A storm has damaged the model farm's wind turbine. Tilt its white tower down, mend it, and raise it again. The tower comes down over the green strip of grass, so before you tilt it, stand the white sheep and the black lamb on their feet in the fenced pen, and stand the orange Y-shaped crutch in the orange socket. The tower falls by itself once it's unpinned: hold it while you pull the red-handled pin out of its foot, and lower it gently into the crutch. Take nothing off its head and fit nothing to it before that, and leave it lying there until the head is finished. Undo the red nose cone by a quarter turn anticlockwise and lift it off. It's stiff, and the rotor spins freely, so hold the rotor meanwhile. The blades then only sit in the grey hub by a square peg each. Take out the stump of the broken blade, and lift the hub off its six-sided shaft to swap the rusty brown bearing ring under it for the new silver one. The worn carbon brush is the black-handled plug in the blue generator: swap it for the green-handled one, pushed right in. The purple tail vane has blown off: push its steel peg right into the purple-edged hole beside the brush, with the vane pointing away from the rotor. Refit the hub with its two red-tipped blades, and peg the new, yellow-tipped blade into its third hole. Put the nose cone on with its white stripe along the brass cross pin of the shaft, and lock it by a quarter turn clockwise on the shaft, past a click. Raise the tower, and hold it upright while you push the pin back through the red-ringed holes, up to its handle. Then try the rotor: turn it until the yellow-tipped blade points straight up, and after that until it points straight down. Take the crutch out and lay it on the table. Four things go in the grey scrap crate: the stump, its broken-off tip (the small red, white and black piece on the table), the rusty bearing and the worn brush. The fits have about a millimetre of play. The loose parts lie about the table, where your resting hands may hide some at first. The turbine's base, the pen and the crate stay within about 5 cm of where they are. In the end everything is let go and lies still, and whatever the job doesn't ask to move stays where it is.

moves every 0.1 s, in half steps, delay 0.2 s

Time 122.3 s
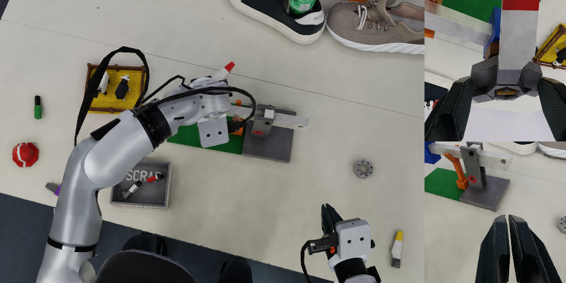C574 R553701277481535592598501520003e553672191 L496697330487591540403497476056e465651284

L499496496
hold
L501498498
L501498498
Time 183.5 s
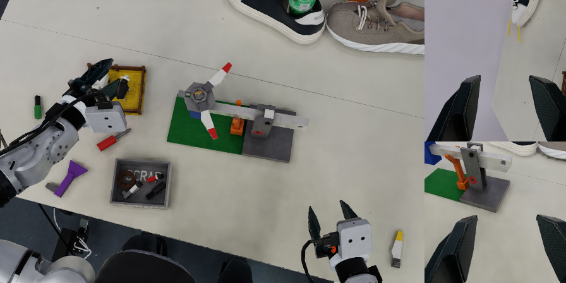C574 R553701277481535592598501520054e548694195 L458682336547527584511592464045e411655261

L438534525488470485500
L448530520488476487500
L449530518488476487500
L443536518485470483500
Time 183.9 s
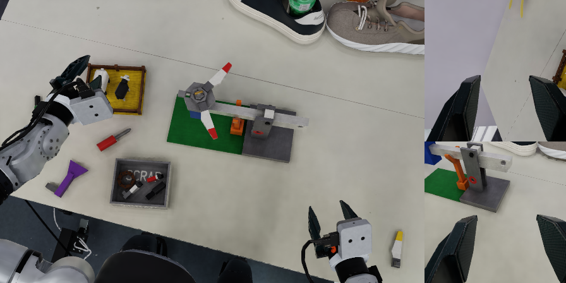C574 R553701277481535592598501520054e548694195 L447688340534530589525588460045e411655261

L454530514488476487500
L451534511488474485500
L445540511485472483500
L456532508488478487500
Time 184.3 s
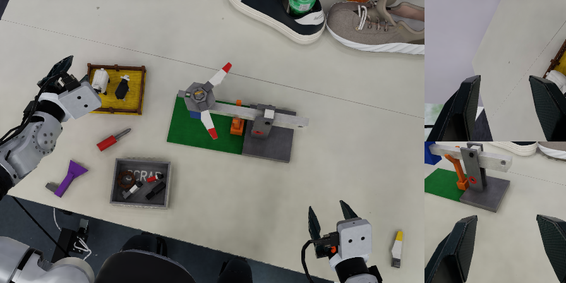C574 R553701277481535592598501520054e548694195 L439693342523535591539582458045e412656263

L456530506488476487500
L450538505485472483500
L438550502482464478500
L439548498481462476500
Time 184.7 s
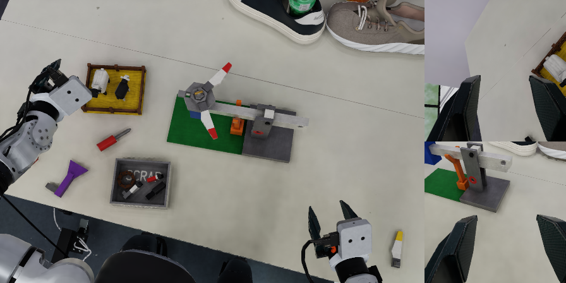C574 R553701277481535592598501520054e548694195 L431700343513541590552575458045e412657264

L445546494483462476500
L446546492481464476500
L449546489481464474500
L453542486483464474500
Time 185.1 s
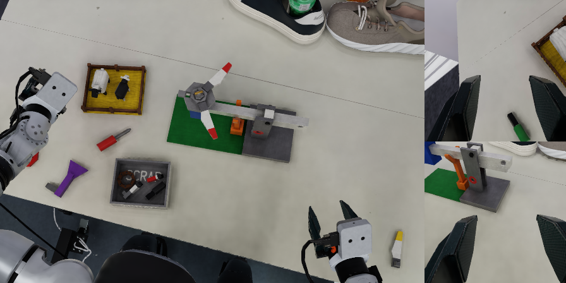C574 R553701277481535592598501520054e548694195 L421709342500551586570562464045e413658266

L458538482482464472500
L462536481482466472500
L466532480482466472500
L470528479483466469500
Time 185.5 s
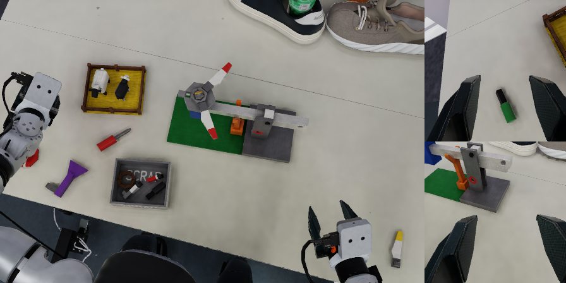C574 R553701277481535592598501520054e548694195 L414717339491561579585546474045e414659268

L473524476483468469500
L477520477485470469500
L483512484490478480500
L483508484491478482500
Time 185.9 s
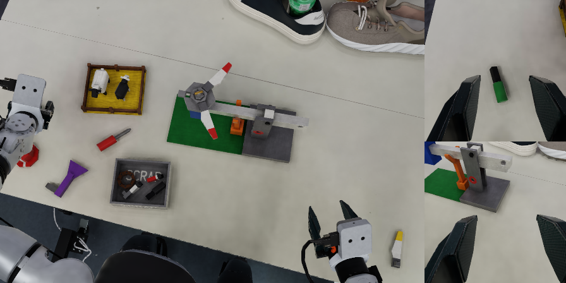C574 R553701277481535592598501520054e548694195 L410722335488571570595527488045e414660268

L485506483491480482500
L483506484490480480500
L492496494496488485500
L499484504502488485500
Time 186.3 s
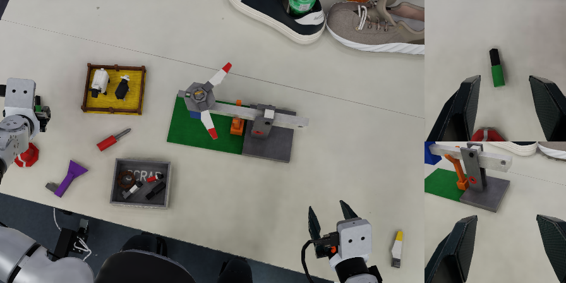C574 R553701277481535592598501520054e548694195 L407725331488577562599516499045e413661267

L496488499500486484500
L490492494497482482500
L496478507504484482500
L501478512505490488500
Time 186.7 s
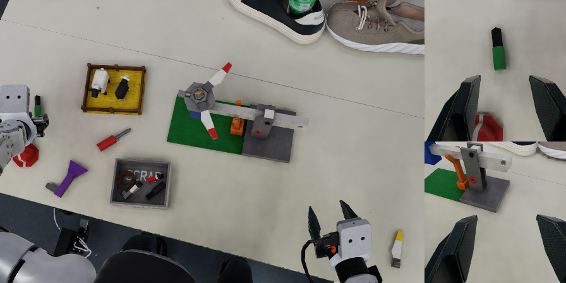C574 R553701277481535592598501520054e548694195 L406728328490582557600507507045e411664265

L502476514507496494500
L496484509
L495492503
L492494502
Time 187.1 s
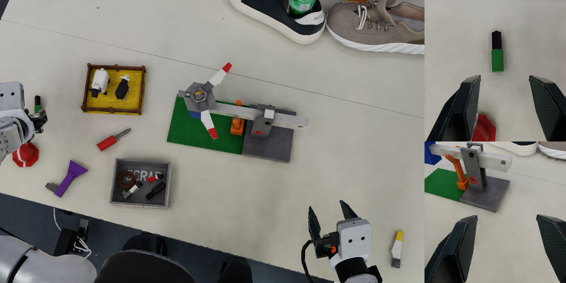C574 R553701277481535592598501520054e548694195 L407726329493582557599500512045e411666264

L494494502
L494496502
L494496502
L496498499
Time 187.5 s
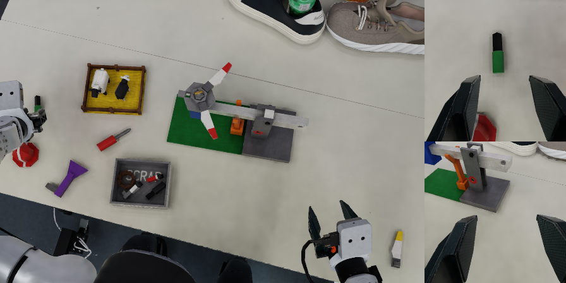C574 R553701277481535592598501520054e548694195 L407726329493582557599500512045e411666264

hold
hold
hold
hold
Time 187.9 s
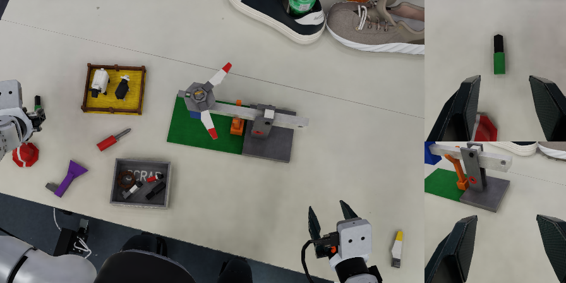C574 R553701277481535592598501520054e548694195 L406725329493581558599500513045e411666264

L494522510501494502500
L491544521501488502500
L486554526501486502500
L480550526501488504500
L482542524501494504500
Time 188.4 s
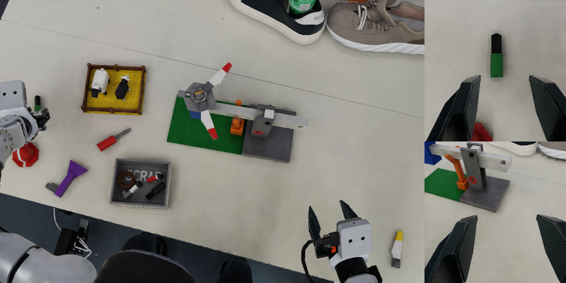C574 R553701277481535592598501520054e548694195 L407730331491582557599499516045e412670267

L485538521e527546522
L487522512e518534512
L489506505
L500500500500500500500
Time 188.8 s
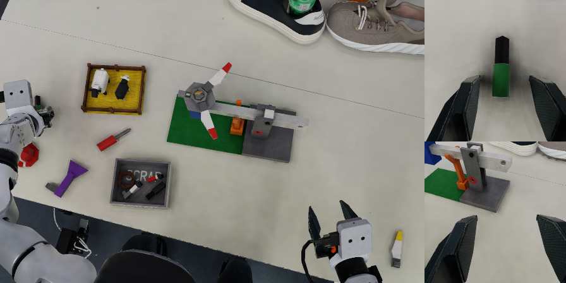C574 R553701277481535592598501520054e548694195 L405738335488581558598501520045e416677271

L500500500500500500500
L507502494
L503504495
L501504498
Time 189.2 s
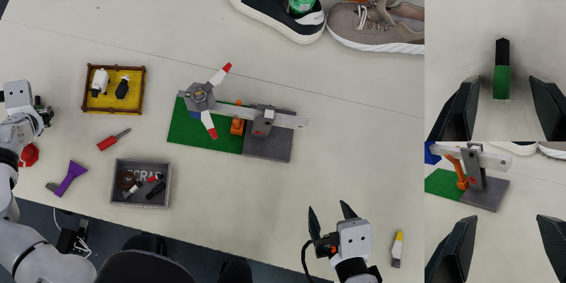C574 R553701277481535592598501520054e548694195 L405738335489581557598500519045e416677271

hold
hold
L504502499
L504502499
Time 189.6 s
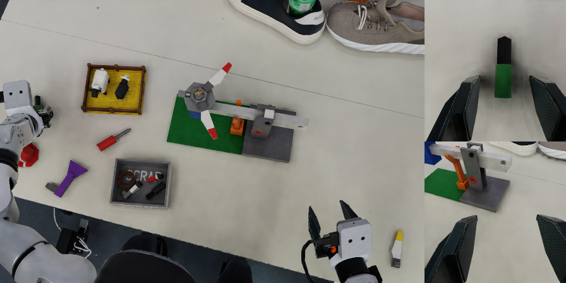C574 R553701277481535592598501520054e548694195 L405738335489581557598501519045e416677271

L504502499
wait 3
L501498496
L500498492500504500500
L497498490502506499500
L495498491
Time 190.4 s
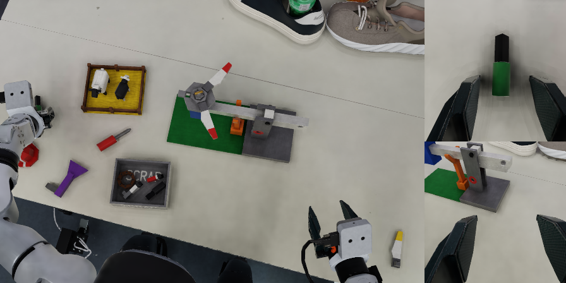C574 R553701277481535592598501520054e548694195 L405739334489582556598500518045e416677271

L497498495
Le495506491
L496498499502500501462e496508493
L498498501501502502462
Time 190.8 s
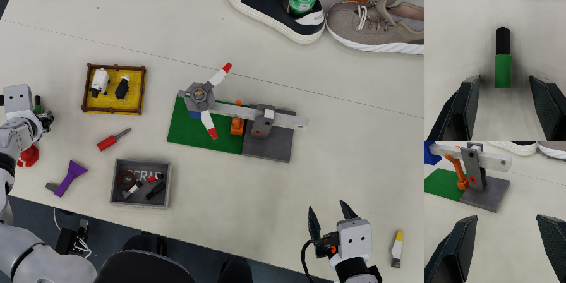C574 R553701277481535592598501520054e548694195 L405739333491581557599500516045e415676270

L502498501500502500477
L501498502500502500493
L498500501501500502493
L498498501501500502494
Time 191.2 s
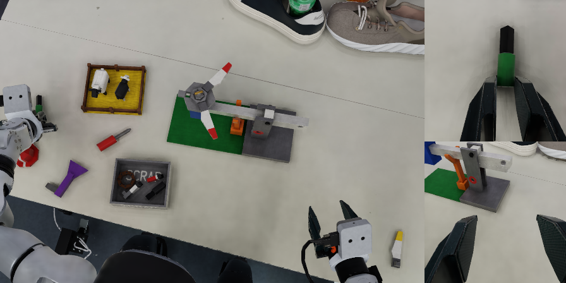C574 R553701277481535592598501520054e548694195 L405739333491581557599499516015e414677269

L498488501
L498478501
L498462499
L501450502
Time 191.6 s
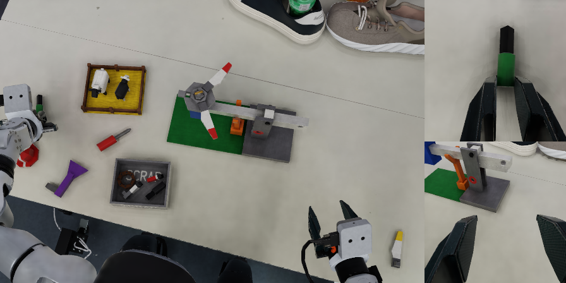C574 R553701277481535592598501520054e548694195 L405738333491581557599500516015e414676269

L502464501
L504484501
L502496499
L501494502
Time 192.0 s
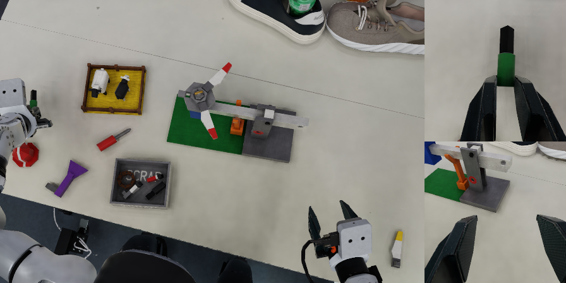C574 R553701277481535592598501520054e548694195 L405732333490581557599501515015e413673268

L501494502
L499494502
L501496502
hold
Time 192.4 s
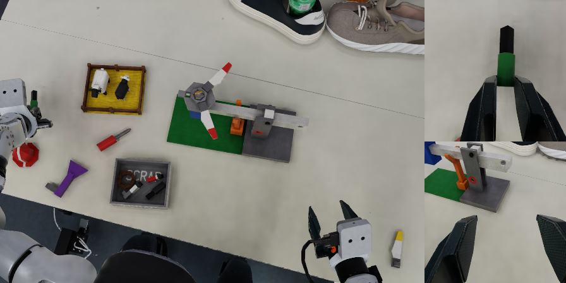C574 R553701277481535592598501520054e548694195 L405731333491581557599501515015e413673268

hold
hold
hold
L519488501505514505490
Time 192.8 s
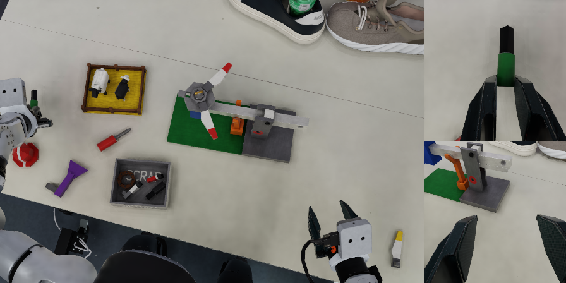C574 R553701277481535592598501520054e548694195 L405731333491581557599500516015e413672267

L538476502511528509490
L557470503514540513490
L561470504516544514490
L561470504516544514490
L563472504516544514490
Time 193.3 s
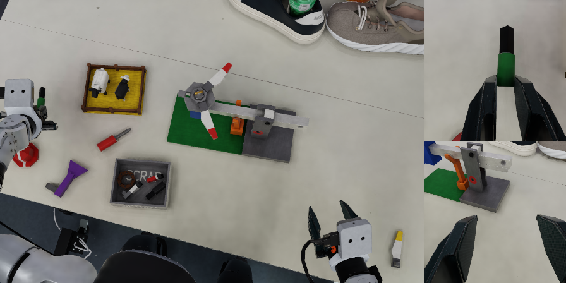C574 R553701277481535592598501520054e548694195 L411727333496578563600505501015e411669265

L563474504516544514490
L561476502517544516490
L558478501517544516490
L558480501517544516490
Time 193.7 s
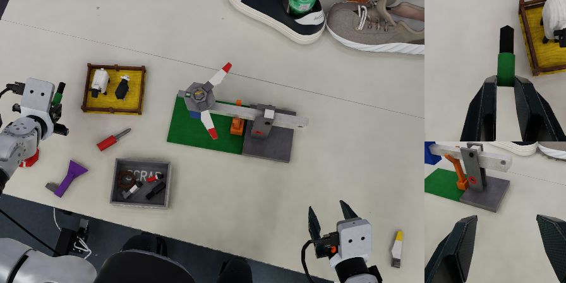C574 R553701277481535592598501520054e548694195 L421722334507571570596513476015e410666263

L558482501516544514490
L558482501514544515490
L558482501517544516490
L558482501517544516490
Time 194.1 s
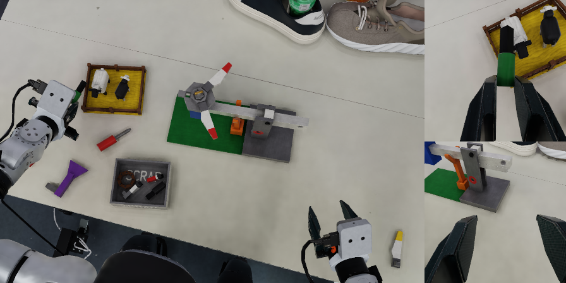C574 R553701277481535592598501520054e548694195 L431718334521565573586524455015e410665262

L560486500517544516490
L562486500516544514490
L562490500516544514490
L564490499516544514490
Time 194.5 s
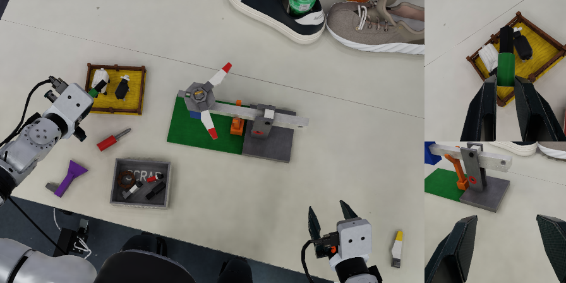C574 R553701277481535592598501520054e548694195 L440714335533560573570536438015e410666263

L564492499517544516490
L560492498517544516490
L560496498517544516490
L558496499517544516490
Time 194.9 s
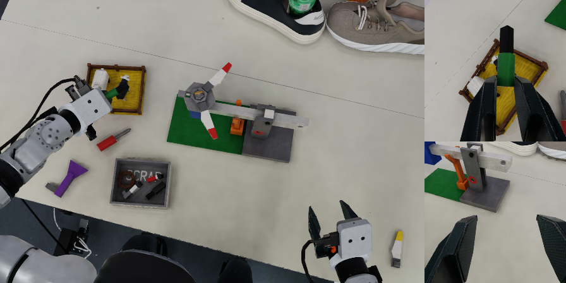C574 R553701277481535592598501520054e548694195 L451712335547557568549547427015e411668265

L560498498517544516490
L558498499517542516490
L558500499517542516490
L555502497516542514490
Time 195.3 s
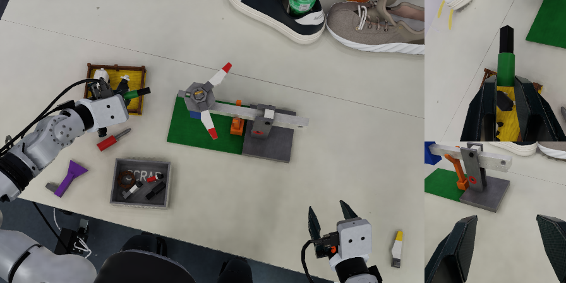C574 R553701277481535592598501520054e548694195 L462711335559555560525558422015e413671268

L539504498511530511490
L532504497509524510490
L532502497508522508490
L536502496508522506490
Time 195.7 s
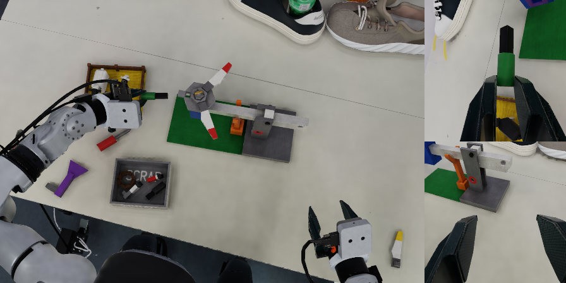C574 R553701277481535592598501520054e548694195 L470711335566555551504565424015e416673272

L532500497508520506490
L522500498505514505490
L520500497503510503490
L521500494501506502490
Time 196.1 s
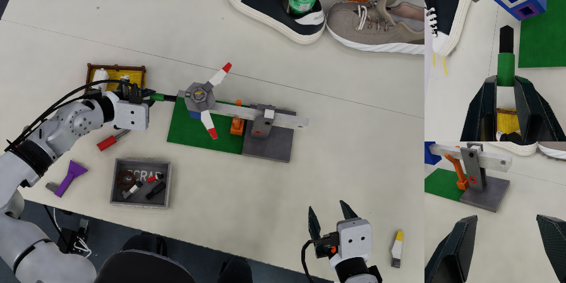C574 R553701277481535592598501520054e548694195 L474712335569556546494568427015e419675274

L526500495
L526500495500504500490
L524498496
L516498498
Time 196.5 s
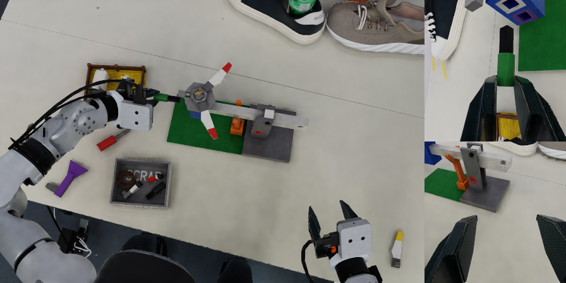C574 R553701277481535592598501520054e548694195 L476712334569556545491568428014e420675275

L514498496
L512498497
L512496497
L510498497
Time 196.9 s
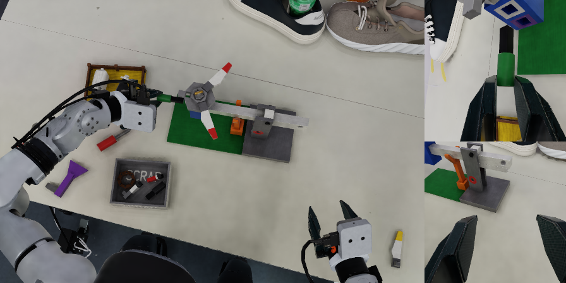C574 R553701277481535592598501520054e548694195 L477712334570556544491568427014e420675276

L510498497
L508496500
L506496500
hold
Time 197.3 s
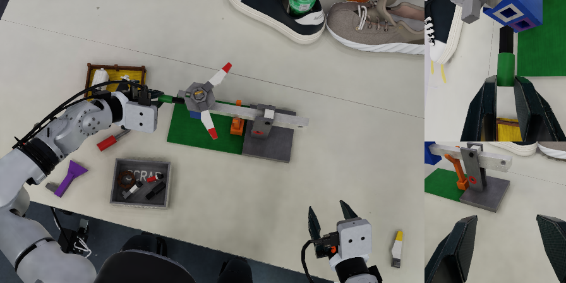C574 R553701277481535592598501520054e548694195 L478712334570556544491568428014e420675276

hold
hold
L505502497502502501490
L511502495505504503490
L515502496505504503490
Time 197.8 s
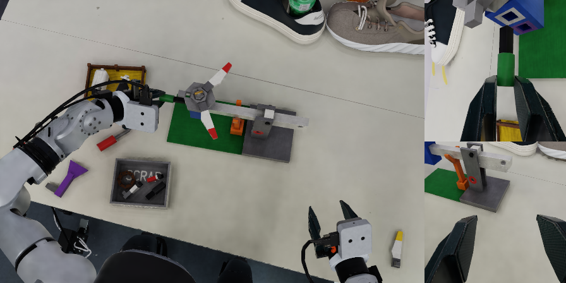C574 R553701277481535592598501520054e548694195 L479712334570556544490569428014e421675276

L510502497
hold
hold
hold
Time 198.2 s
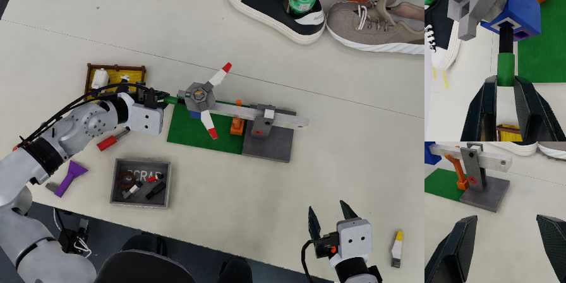C574 R553701277481535592598501520054e548694195 L481712333571556544488570430014e421676276

hold
L502500501
L506498500
L510498499
L514500496
L515500496
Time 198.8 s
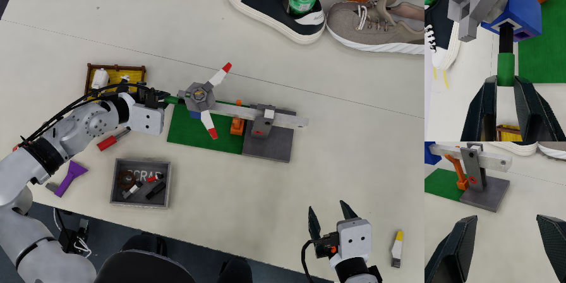C574 R553701277481535592598501520054e548694195 L481712333570556544488570430014e421676277

L518500497
L516500498
L514500498
L514498498
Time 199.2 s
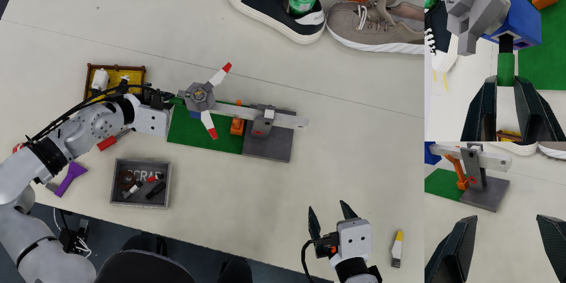C574 R553701277481535592598501520054e548694195 L484712333570556544488570430014e422676277

L515500496
L515498496
L517498495
L515498496
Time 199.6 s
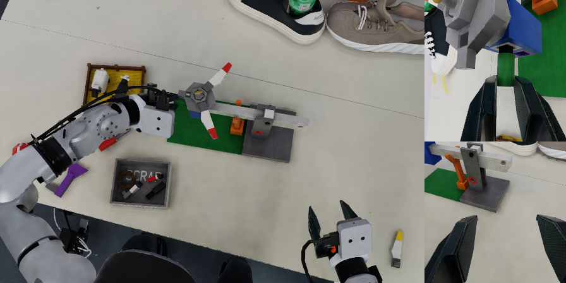C574 R553701277481535592598501520054e548694195 L486712332570556544488570430014e423676278

L515496494501504498490
L516494491501508496490
L520494488501508496490
L523492485500510494490
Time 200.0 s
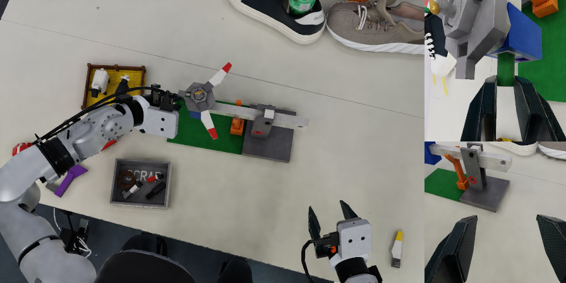C574 R553701277481535592598501520054e548694195 L488712332570556544488570430014e424676278

L529490484500510494490
L530488481500512492490
L500500500500500500490
hold
L504500499
L503500497
L501500498
L501500498
L501498498499502498514
L499500498499502498511
L500500500500500500507
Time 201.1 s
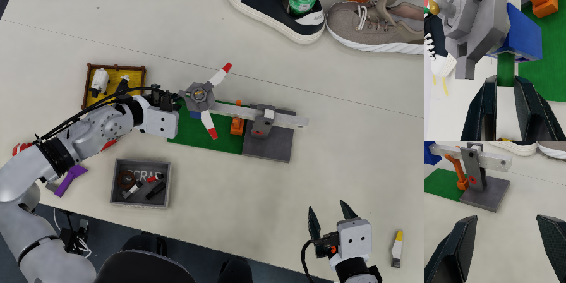C574 R553701277481535592598501520054e548694195 L488712332570556544488570430015e424676278

L497502503
L497502503
hold
L492492494
